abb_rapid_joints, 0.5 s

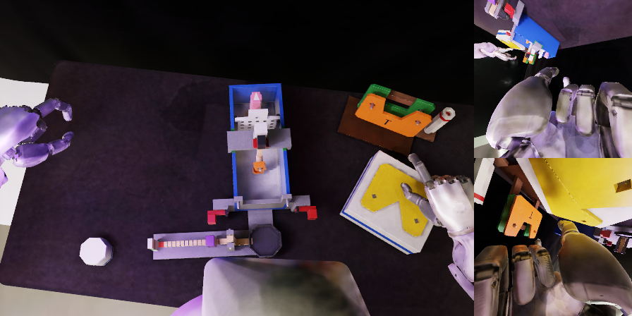R joints 63 -85 -6 99 -132 -49 -15, 447 -319 142, 70 28 -65, -67 -2 -74, 58, tips -63 -60 200, -58 -127 200, -28 -77 100, -9 -79 93, 10 -87 83. L joints 142 -102 -51 99 -85 7 17, 445 394 285, 34 -51 -79, 94 22 26, 22, tips -48 80 195, -46 109 195, -23 75 103, -3 77 97, 16 85 87. Camera 180 48 1045, 29 2 -96, 8 -100 0
T_ROB_R: MoveAbsJ [63.1,-85.1,-5.9,99.4,-131.5,-49.2,-14.6], vmax, fine, tool0;
T_ROB_R: g_MoveTo 57.8;
T_ROB_R: Set_thumb [-63.3,-59.7,200.0];
T_ROB_R: Set_index [-58.4,-126.7,199.8];
T_ROB_R: Set_middle [-27.7,-76.7,99.7];
T_ROB_R: Set_ring [-8.8,-79.1,93.0];
T_ROB_R: Set_little [9.5,-86.9,82.8];
T_ROB_L: MoveAbsJ [142.1,-101.9,-51.5,99.2,-85.3,7.4,16.7], vmax, fine, tool0;
T_ROB_L: g_MoveTo 22.2;
T_ROB_L: Set_thumb [-47.7,80.2,195.3];
T_ROB_L: Set_index [-46.5,109.3,194.7];
T_ROB_L: Set_middle [-22.6,75.4,102.8];
T_ROB_L: Set_ring [-2.9,77.2,97.0];
T_ROB_L: Set_little [15.7,84.7,87.1];

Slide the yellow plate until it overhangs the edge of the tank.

T_ROB_R: MoveAbsJ [61.3,-82.4,-7.0,96.2,-134.2,-51.8,-17.3], vmax, fine, tool0;
T_ROB_R: g_MoveTo 59.9;
T_ROB_R: Set_thumb [-63.0,-60.5,199.9];
T_ROB_R: Set_index [-58.0,-125.9,199.7];
T_ROB_L: g_MoveTo 24.0;
T_ROB_L: Set_thumb [-47.6,80.4,195.3];
T_ROB_L: Set_ring [-3.0,77.3,96.9];
